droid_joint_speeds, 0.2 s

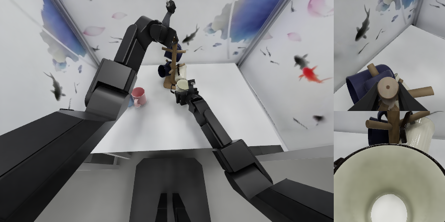R joints -10 9 24 -90 -16 -4 25, 614 -69 99, 87 35 -34, 35 -93 -7, 77. L joints 55 -1 -22 59 31 -27 -53, 772 -20 299, 58 -65 -50, -75 -67 0, 24. Torso joints 62. Base. Camera 217 23 553, 50 0 -87, -1 -100 0

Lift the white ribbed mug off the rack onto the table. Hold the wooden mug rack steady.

[0.02, 0.00, 0.06, 0.16, 0.16, -0.04, -0.21, 0.64, 0.00, 0.00, 0.00, 0.00, 0.00, 0.00, 0.00, 1.00, 0.000, 0.000, 0.000, 0.00]
